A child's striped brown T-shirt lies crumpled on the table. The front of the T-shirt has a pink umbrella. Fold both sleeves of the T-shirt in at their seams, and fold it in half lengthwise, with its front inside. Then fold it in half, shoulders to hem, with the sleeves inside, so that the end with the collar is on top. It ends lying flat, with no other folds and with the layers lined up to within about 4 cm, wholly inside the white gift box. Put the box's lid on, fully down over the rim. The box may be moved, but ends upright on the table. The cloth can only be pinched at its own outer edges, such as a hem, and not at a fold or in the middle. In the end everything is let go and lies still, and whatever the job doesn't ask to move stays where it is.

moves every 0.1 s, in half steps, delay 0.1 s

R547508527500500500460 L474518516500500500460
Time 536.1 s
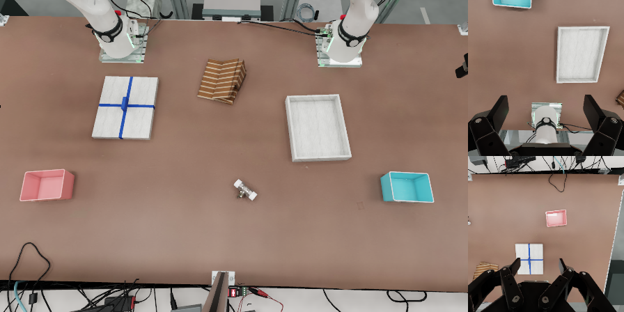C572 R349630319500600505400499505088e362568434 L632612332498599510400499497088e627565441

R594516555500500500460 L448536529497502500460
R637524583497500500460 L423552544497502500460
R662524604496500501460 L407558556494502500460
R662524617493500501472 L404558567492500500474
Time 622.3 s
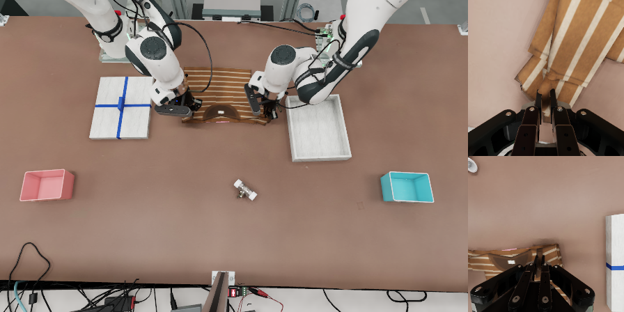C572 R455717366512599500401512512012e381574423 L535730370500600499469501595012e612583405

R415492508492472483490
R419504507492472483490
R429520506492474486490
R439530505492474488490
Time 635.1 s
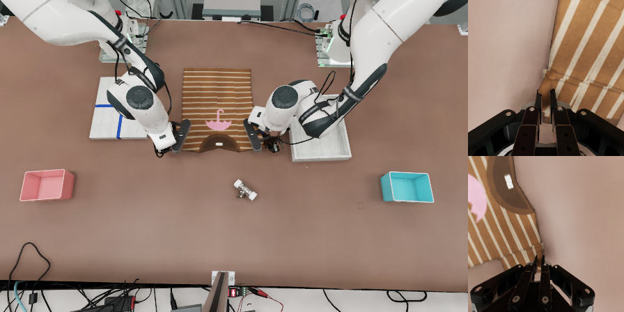C572 R437730334500600499469499405012e371590400 L534731336500600499464501593012e612595392

R502508496 L499500496
hold
hold
R497494503
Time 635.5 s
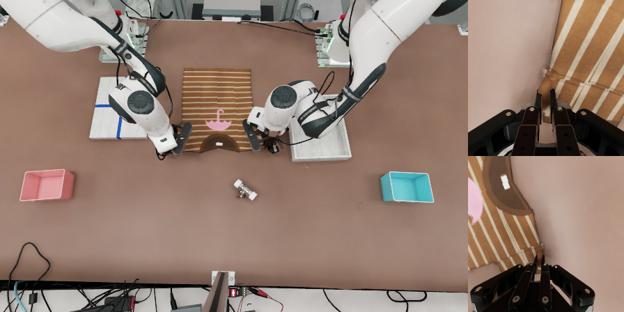C572 R438732333501600500469501405012e371592398 L533731335500600498465502594012e612596392

R496494504
R496494504
R496494504
R496494504
R497494503
R497494503
R497494503
R497494503
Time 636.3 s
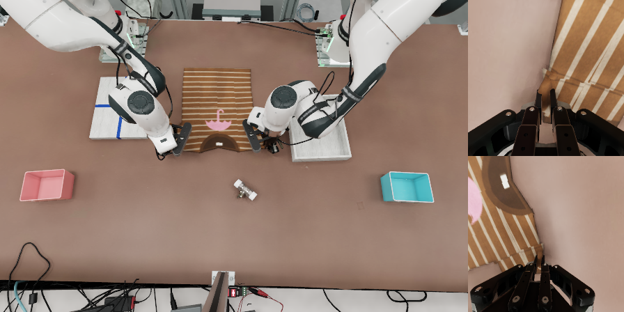C572 R438732333500600501469501405012e371592398 L533731335500600498465502594012e612596392

R498496504
R498498504
R498502504
R498502504
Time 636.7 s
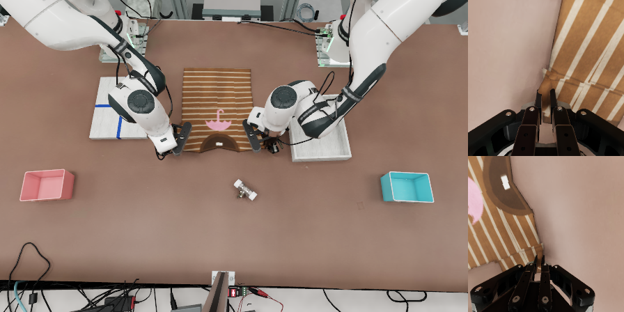C572 R438731333500600500469500405012e371591398 L533731335500600498465502594012e612596392

R498502504
R498502504500500500516 L500500500501500501517
R500502503500500500516 L500500500501500501517
R499500501500500500516 L500500500501500501517
R500500500499500499509 L500500500501500501507
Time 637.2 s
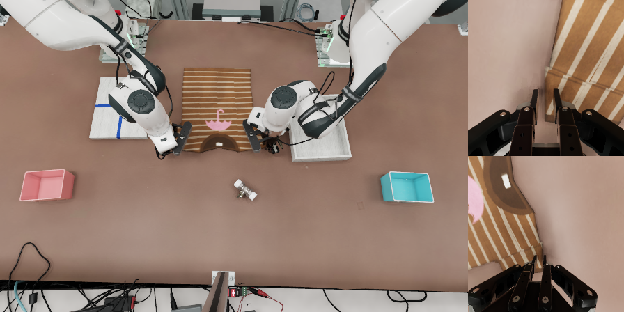C572 R438731333500600501469501405023e371591398 L534731335500600498464501593024e612596392

hold
hold
L497498503
L497498503
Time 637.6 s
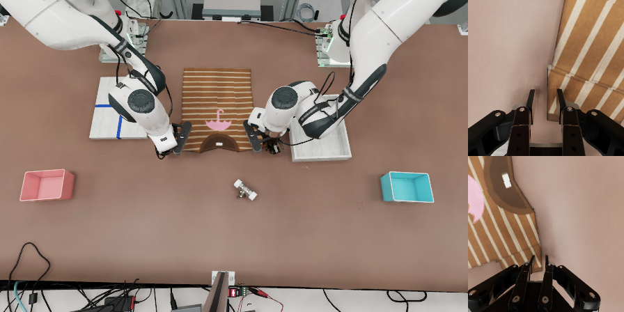C572 R437731333500600501469500405027e371591398 L534731335500600499464501593028e612596392

L497498503
hold
hold
hold
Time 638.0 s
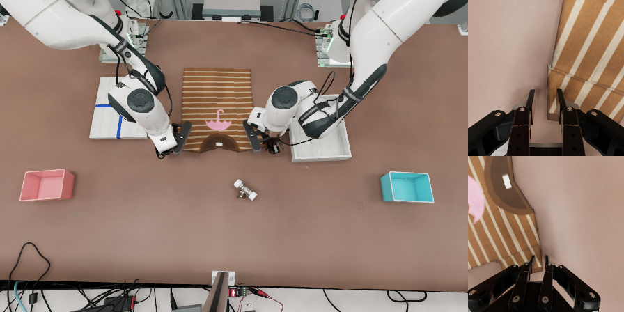C572 R438731333500600500469500405027e371591398 L534731335500600499464501593028e612596392

hold
R499480501500506500500 L501480504501494499500
R497458503501512501500 L503458506501486499500
R493450510501536501500 L510450510501462499500
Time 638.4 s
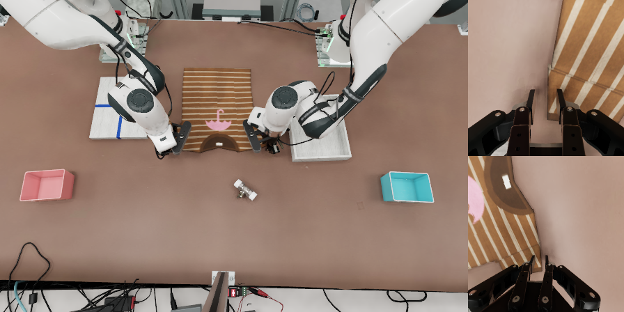C572 R437730333501600500469500405027e371590399 L533731335499600499464501593028e612596392

R491448519503560500500 L519446518500438497500
R486454532504580502500 L530448524500418494500
R483462538504590502500 L537452534502410493500
R480474537504594502500 L544462539500406492500
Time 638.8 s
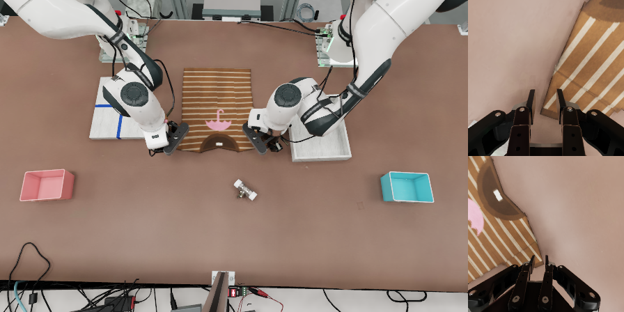C572 R436724333501600498445499416027e371586403 L532726335497600500439498579028e613593394

R482482536504596502500 L547470539499404490500
R486496532503596500500 L545484537498402491500
R492508529501596499500 L541494536497400494500
R495516530501596499500 L540502534497400494500
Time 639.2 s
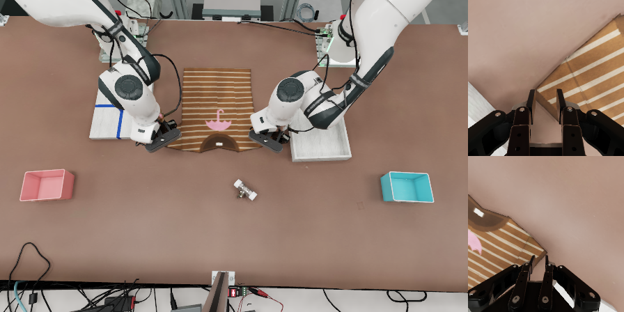C572 R432722337499600499413499450027e372582408 L535724339499600501410499543028e611589398

R495522530503596497500 L541506533497402494500
R499528525503580497500 L536512527497418494500
R502532520501566499500 L530518524497432497500
R507534513501542499500 L525520518497454497500
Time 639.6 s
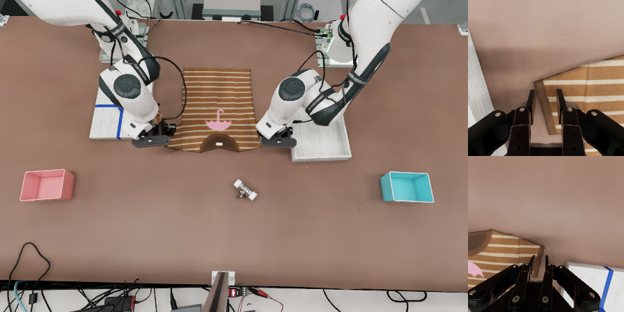C572 R429726341499600499400499491027e374581410 L539728342500600501400500500028e608587401

R511538509501526499500 L521522514497472497500
R515534505503514497500 L515516510497484497500
R517532501503510497500 L510512507499488499500
R518526499503508497500 L508506506499492499500
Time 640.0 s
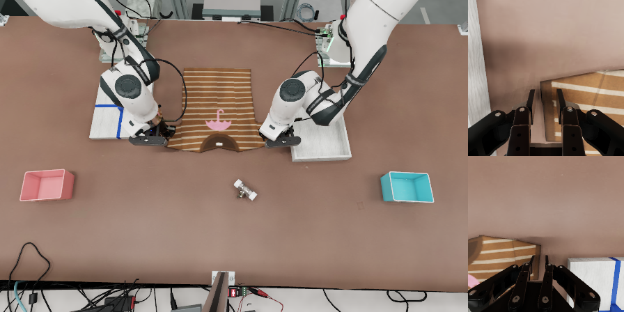C572 R428729342499600499400499502027e376582409 L541732343501600501401501488028e606588401

R517520498503508497500 L507502505499492499500
R517516498501506499500 L507500505499492499500
R517512498501506499500 L507500505499492499500
R517512498501506499500 L507500505499492499500
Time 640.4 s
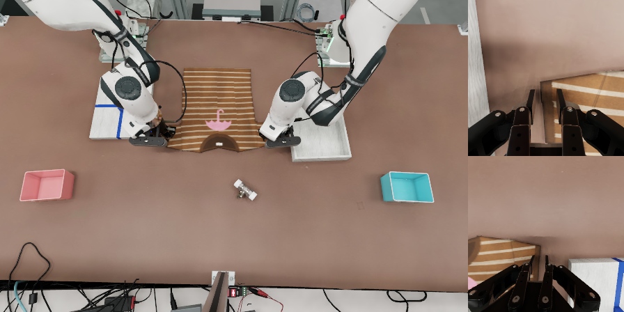C572 R428731342500600499400500503027e376582408 L541733343500600501401501487028e606588401

R518512499503506500500 L507500505499494499500
R516512499503506500500 L508500506499494499500
R516510496 L508500506
R510506493 L508500509
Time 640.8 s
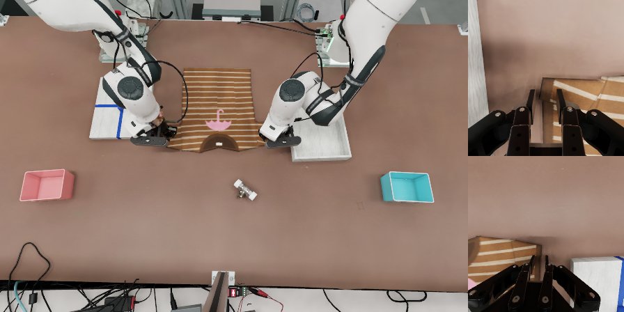C572 R429732343499600499400499505027e377583408 L540733343501600500401501486028e605588401

R506502492 L508500509
R500500494 L508500509
L508500509
R497496503 L510500507
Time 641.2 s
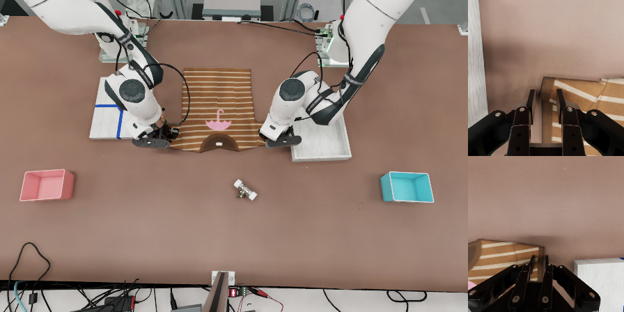C572 R431733342500600500400500506027e377584407 L540733343500600500401500484028e605588402

R496496504 L508500506
R496496504 L507500505
R497496503 L508500503
R497496503 L507500502
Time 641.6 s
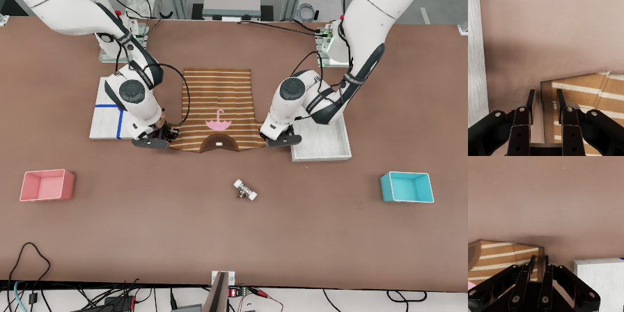C572 R430733342500600500400500507027e377584407 L541733344500600500401500484028e605587402

R499496501 L507500502
R500496503 L506500500
R500496503 L506500500
R500496503
R500496503
R500496503
R499496501
R499496501
